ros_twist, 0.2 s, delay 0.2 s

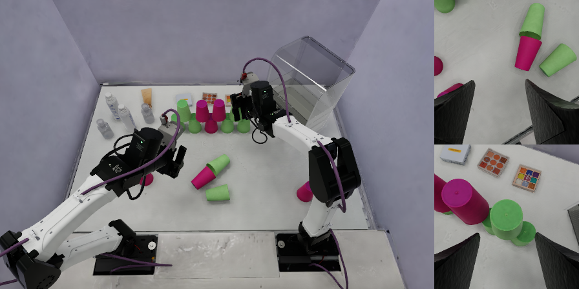R 473 -99 179, 80 35 -48, 40 -92 0, 68. L 230 137 216, 66 -40 -63, -52 -85 0, 64. Camera -168 1 946, 53 -1 -85, -1 -100 0

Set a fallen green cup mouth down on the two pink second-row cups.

right_twist: {linear: {x: -0.078, y: -0.113, z: 0.025}, angular: {x: -0.01, y: 0.04, z: -0.19}}
right_gripper: {position: 0.069}
left_twist: {linear: {x: 0.046, y: -0.061, z: -0.001}, angular: {x: 0.19, y: 0.19, z: -0.09}}
left_gripper: {position: 0.064}
